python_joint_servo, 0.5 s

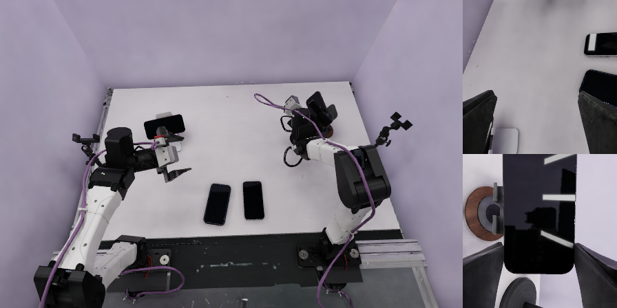R joints 14 101 53 20 42 -47, 449 -336 134, 80 -50 -34, 4 -52 85, 71. L joints -8 55 47 -19 58 49, 252 138 250, 35 -90 -25, -88 -23 -41, 87. Camera -185 7 963, 52 -1 -85, -3 -100 -1
right.servo_j([0.236, 1.754, 0.928, 0.354, 0.726, -0.820])
right.gripper.move(0.071)
left.servo_j([-0.138, 0.958, 0.814, -0.337, 1.014, 0.850])
left.gripper.move(0.087)

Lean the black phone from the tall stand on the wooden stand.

right.servo_j([0.217, 1.786, 0.903, 0.408, 0.777, -0.833])
right.gripper.move(0.031)
